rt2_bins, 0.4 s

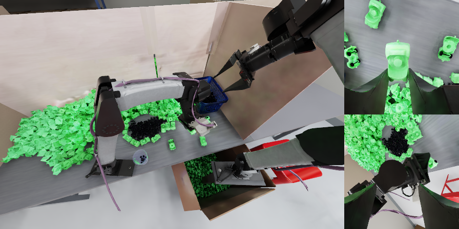R 255 -178 345, 32 53 -78, -44 -65 -62, 65. L 183 -74 129, -30 -27 -92, -54 84 -8, 30. Camera -75 -1 569, 61 3 -79, 3 -100 -2

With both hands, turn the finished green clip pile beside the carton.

0 128 128 128 127 129 128 63 125 122 102 136 129 83 255
